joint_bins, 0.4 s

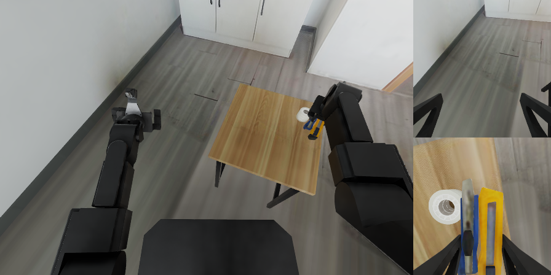R joints -28 14 0 -60 -13 -27 75, 613 -371 64, 19 -12 -97, -56 -83 0, 48. L joints 6 -8 0 86 1 0 -33, 612 265 121, 86 8 -51, 2 -99 -12, 99. Torso joints 160. Base. Camera 216 26 628, 50 2 -87, 1 -100 -2

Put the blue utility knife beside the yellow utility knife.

127 128 125 144 125 130 112 110 128 128 128 128 128 128 128 253 128 128 128 128
